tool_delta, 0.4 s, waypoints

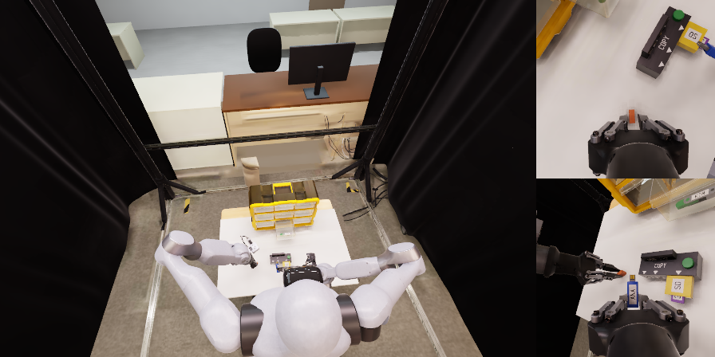R 22 1290 395, -71 64 28, 70 66 27, 19. L -115 1363 449, 21 97 14, 57 0 -82, 19. Camera 1383, -2 78 63, 100 3 0

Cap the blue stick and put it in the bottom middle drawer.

R500500500500500500487 L500499505500500500481
